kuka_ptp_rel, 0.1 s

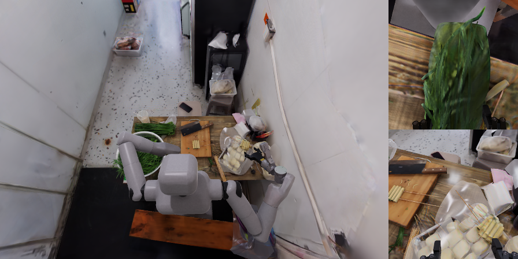R joints -52 32 76 -126 31 44 68, 265 -435 288, 74 33 -58, 41 -91 1, 70. L joints -97 23 133 -116 -11 14 -50, 211 91 16, -18 -1 -98, -35 94 5, 69. Camera -101 -38 1332, 46 -1 -89, -1 -100 1

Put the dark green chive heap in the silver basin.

L: PTP_REL {A1 0.04, A2 -0.11, A3 -0.01, A4 -0.01, A5 0.10, A6 0.33, A7 -0.05}
L: GRIP(63.4)
